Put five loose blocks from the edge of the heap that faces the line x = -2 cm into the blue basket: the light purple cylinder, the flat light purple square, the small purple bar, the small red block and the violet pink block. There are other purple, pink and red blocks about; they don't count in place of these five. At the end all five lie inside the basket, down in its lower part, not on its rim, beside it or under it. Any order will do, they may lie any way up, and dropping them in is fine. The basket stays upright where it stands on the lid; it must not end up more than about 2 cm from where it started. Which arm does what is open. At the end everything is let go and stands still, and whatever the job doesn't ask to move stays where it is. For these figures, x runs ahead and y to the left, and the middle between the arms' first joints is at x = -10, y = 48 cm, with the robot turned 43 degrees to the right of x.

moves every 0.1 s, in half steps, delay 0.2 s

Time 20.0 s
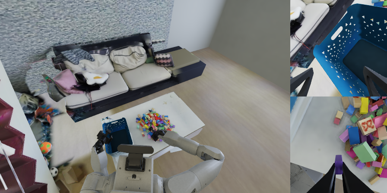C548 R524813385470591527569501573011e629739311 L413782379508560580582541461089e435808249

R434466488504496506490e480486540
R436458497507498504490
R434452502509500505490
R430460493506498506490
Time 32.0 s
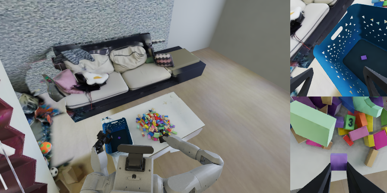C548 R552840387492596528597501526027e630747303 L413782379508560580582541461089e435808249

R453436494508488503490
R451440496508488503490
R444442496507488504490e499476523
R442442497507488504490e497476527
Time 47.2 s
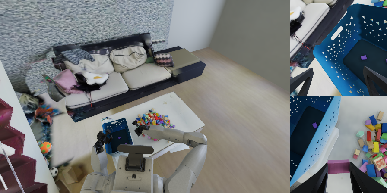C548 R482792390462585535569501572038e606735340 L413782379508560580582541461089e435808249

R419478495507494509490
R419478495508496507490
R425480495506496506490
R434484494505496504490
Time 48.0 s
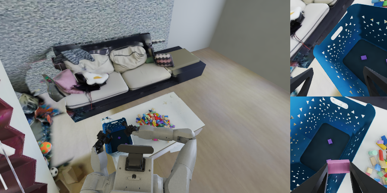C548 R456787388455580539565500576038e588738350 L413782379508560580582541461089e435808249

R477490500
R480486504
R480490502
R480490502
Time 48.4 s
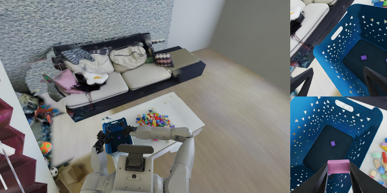C548 R451787387455580539565500576038e584737352 L413782379508560580582541461089e435808249

R484490503
R487490502501500503515
R491490501501500503515
R493490502501500503514
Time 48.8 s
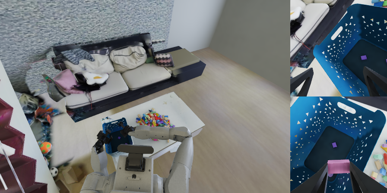C548 R449787387455580539565500576038e581738353 L413782379508560580582541461089e435808249

R495490502501500503505
R495492502
R497492503
R497492503e499488504
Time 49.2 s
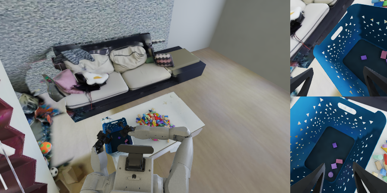C548 R448787387455580539565500576051e581738353 L413782379508560580582541461089e435808249

R497494501
R497494501
hold
hold
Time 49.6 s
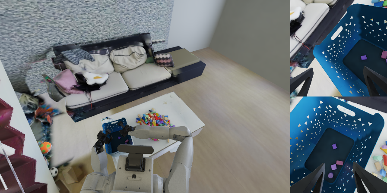C548 R448785388454579540565500576051e581737354 L413782379508560580582541461089e435808249

hold
hold
R515502501500500500472
R529504502500500500472
R552510503499500497483
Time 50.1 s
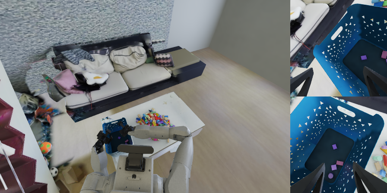C548 R448785387454579539565500576046e582736354 L413782379508560580582541461089e435808249

R576514513
R583518516499502496500
R582520513498500495500
R580524508498500493500e559506463
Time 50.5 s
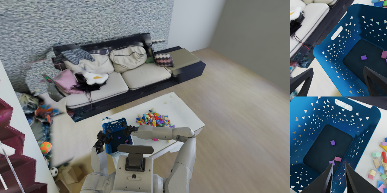C548 R456787387453580538564501577022e588735351 L413782379508560580582541461089e435808249

R577522510498500493500e555510462
R576528505496500494500
R577532503494500494500
R578530508496500492500
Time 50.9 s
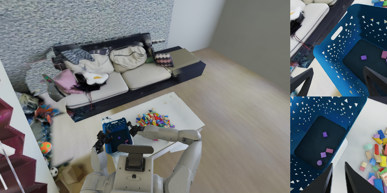C548 R470791389456582536563500578022e599735344 L413782379508560580582541461089e435808249

R577526510496498492500
R575526509496498492500
R576526512498500493500e543502462
R576528512498500493500e542506459
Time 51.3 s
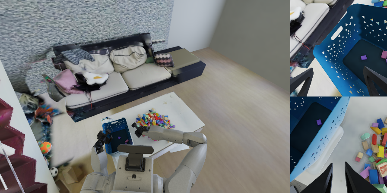C548 R483797388458585531561501579022e608734338 L413782379508560580582541461089e435808249

R576534507496500494500
R576538505494500494500
R576534507496500492500
R577532510496500492500
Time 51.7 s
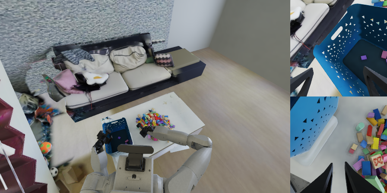C548 R496803389461587529560501580022e615734332 L413782379508560580582541461089e435808249

R576530512496500492500e530506462
R576530513498502493500e528512461
R573536508496502492500
R575544498494500492500
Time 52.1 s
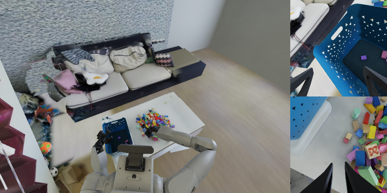C548 R509808391464590526558500581022e621733326 L413782379508560580582541461089e435808249

R572538506496500492500
R572532512498500495500e522510467
R573532515498500493500e518516466
R574542506496500492500
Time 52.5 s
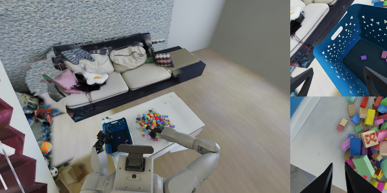C548 R522816391468592522557500582022e625733321 L413782379508560580582541461089e435808249

R573552496492500493500
R569544503494500494500
R570538511498500493500e511516474
R567536515498500493500e509524474
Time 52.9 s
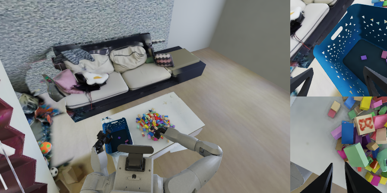C548 R534824391471594518556501583022e628735316 L413782379508560580582541461089e435808249

R568546506496500494500
R568562494494500494500
R563556501
R539526509e502524482
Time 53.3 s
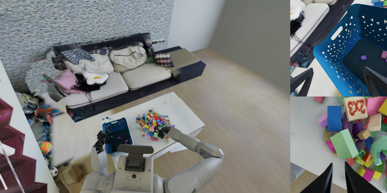C548 R546831393474595516555501584022e629737313 L413782379508560580582541461089e435808249

R533526507e500530481
R529536502
R535550491495500496500
R525532494
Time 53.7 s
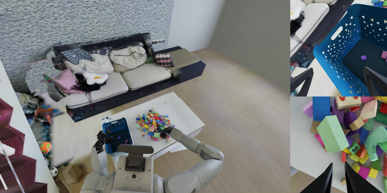C548 R553837396474595517555499584022e629740310 L413782379508560580582541461089e435808249

R511518504e497520490
R502514511e494524492
R502524501
R506532487
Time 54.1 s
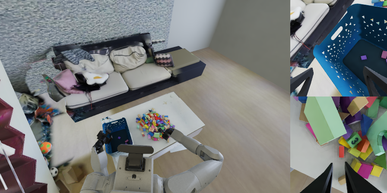C548 R558842396476596516555500583022e629742309 L413782379508560580582541461089e435808249

R506524496
R505516504
R504512508
R502512505
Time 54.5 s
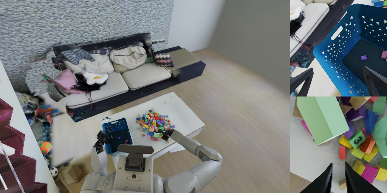C548 R559847395476596515555501583022e628745309 L413782379508560580582541461089e435808249

R503508503e498512495
R501506498e498510493
R501504496
R503504497
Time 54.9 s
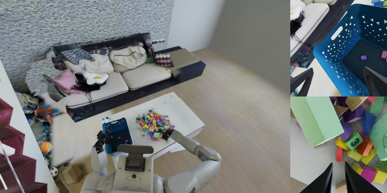C548 R559848396476596516555500583022e627746309 L413782379508560580582541461089e435808249

hold
hold
R499512504
R494520504
R493520502
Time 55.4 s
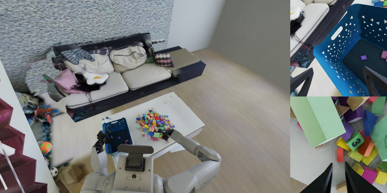C548 R559849396476596515555500583022e627747309 L413782379508560580582541461089e435808249

R491518501
R495516502
R497516503
R497514503
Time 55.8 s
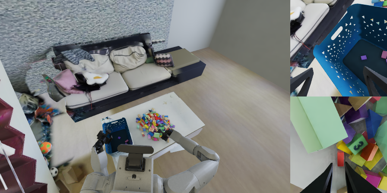C548 R558852396476596515555501583022e625749310 L413782379508560580582541461089e435808249

R497516501
R497516503
R497512501
R497508501e498512495
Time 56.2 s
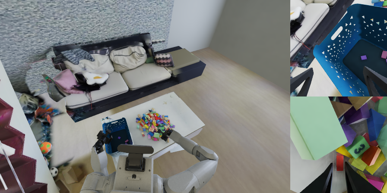C548 R557854397476596515555501583022e624750310 L413782379508560580582541461089e435808249

R500504500502500501487
R501504498500500500487
R501504496500500500492
hold
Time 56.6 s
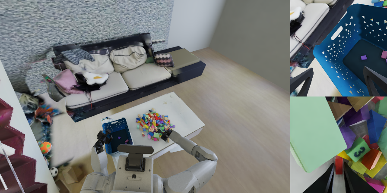C548 R557855398476596516555500583015e624752310 L413782379508560580582541461089e435808249

hold
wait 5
R499486496500500500488
R499472496500500500488
R498448493500500500489
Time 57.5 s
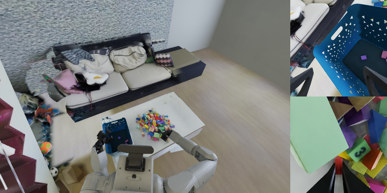C548 R556855397476596516555500583011e624751310 L413782379508560580582541461089e435808249

R504430495500500500489
R499416502502502501489
R495416502
R484422497503500503490
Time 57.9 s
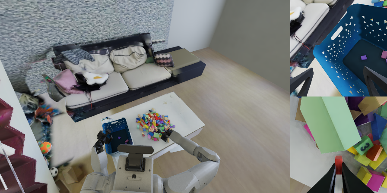C548 R555847394476596514555501584011e627748308 L413782379508560580582541461089e435808249

R477428492505500504490
R473430493505500504490
R467434493505500504490
R460436495505500504490
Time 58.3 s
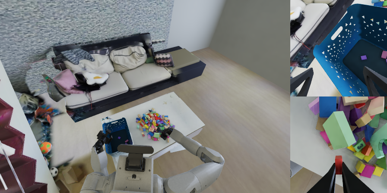C548 R551834392473595516555501584011e630744306 L413782379508560580582541461089e435808249

R456438493506500506490e508474507
R453442490504500506490e505474510
R453438494507500504490
R449438499509500505490
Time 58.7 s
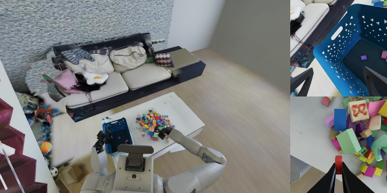C548 R542823390470594518555502584011e631741306 L413782379508560580582541461089e435808249

R444448489504500506490
R443456487502500505490e495488521
R439460487504498506490e493484527
R433452492506496506490
